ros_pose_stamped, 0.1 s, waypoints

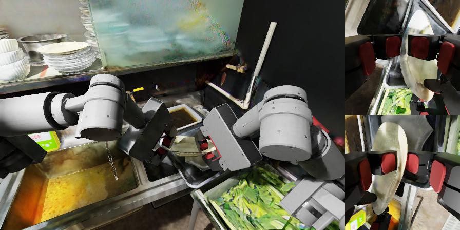R 596 -130 343, 48 14 -87, -76 -43 -49, 2. L 618 31 344, 45 -22 -87, 67 -56 49, 1. Base. Head 0 35. Camera 131 0 876, 81 1 -58, 1 -100 0
right_pose: {position: {x: 0.5957, y: -0.1296, z: 0.3431}, orientation: {x: -0.826, y: 0.500, z: -0.176, w: 0.190}}
right_gripper: {position: 0.0022}
left_pose: {position: {x: 0.6177, y: 0.0312, z: 0.3444}, orientation: {x: 0.869, y: 0.423, z: 0.159, w: 0.203}}
left_gripper: {position: 0.0014}
base: {forward: 0.0000, left: 0.0000, turn_left: 0.000}
head: {pan: 0.000, tilt: 0.618}

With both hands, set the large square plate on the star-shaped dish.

right_pose: {position: {x: 0.6033, y: -0.1446, z: 0.3410}, orientation: {x: -0.828, y: 0.496, z: -0.177, w: 0.192}}
right_gripper: {position: 0.0000}
left_pose: {position: {x: 0.6267, y: 0.0159, z: 0.3424}, orientation: {x: 0.869, y: 0.422, z: 0.158, w: 0.204}}
left_gripper: {position: 0.0000}
base: {forward: 0.0000, left: 0.0001, turn_left: 0.001}
head: {pan: 0.000, tilt: 0.613}
